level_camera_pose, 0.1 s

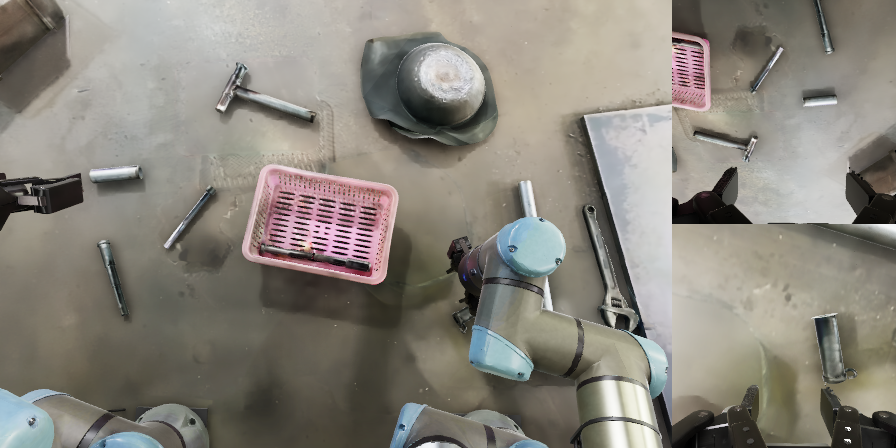R 233 876 103, -3 100 -4, 31 -2 -95, 54. L -359 553 192, 0 87 49, -100 0 2, 88. Camera 973, 0 97 24, 100 0 0
R558719276497600496531498405054 L410638298500587549400500502088

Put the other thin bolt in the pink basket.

R565722271498600498541499409053
